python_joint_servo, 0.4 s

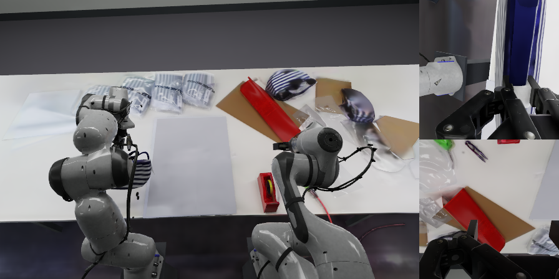R joints -4 -64 -8 -160 -4 126 -8, 347 -367 398, 49 -1 -87, 4 100 1, 89. L joints -9 14 17 -107 11 84 94, 430 413 244, -61 16 -78, 79 7 -60, 24. Camera -153 -30 1205, 57 -1 -82, -5 -100 -2
right.servo_j([-0.074, -1.111, -0.136, -2.797, -0.061, 2.204, -0.131])
right.gripper.move(0.089)
left.servo_j([-0.158, 0.242, 0.301, -1.870, 0.185, 1.469, 1.642])
left.gripper.move(0.024)

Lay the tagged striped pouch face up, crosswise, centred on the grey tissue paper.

left.servo_j([-0.239, 0.007, 0.242, -2.102, 0.206, 1.723, 1.391])
left.gripper.move(0.000)
